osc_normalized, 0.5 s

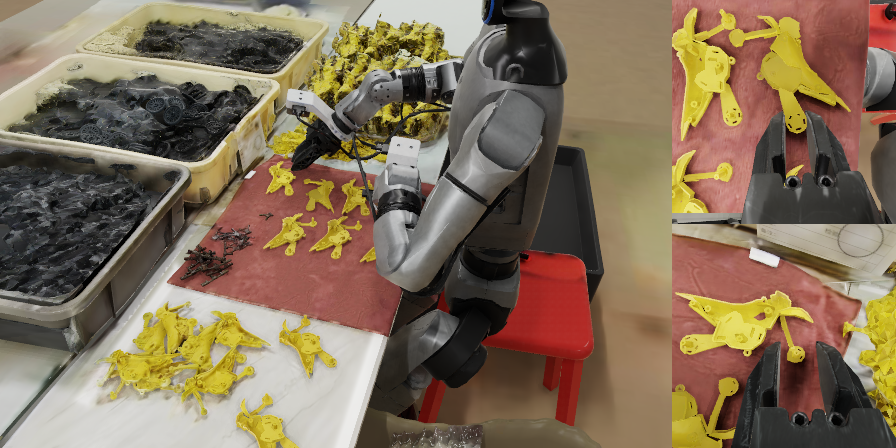R 358 -186 17, 70 14 -70, 20 -98 1, 27. L 150 -66 14, 6 -67 -74, -100 -5 -3, 16. Camera 51 863 687, 17 -78 -60, -98 -21 0

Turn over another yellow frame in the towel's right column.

[-0.001, 0.001, -0.003, 0.000, 0.000, 0.000, 0.38, -0.003, -0.011, 0.004, -0.010, -0.004, -0.001, 1.00]
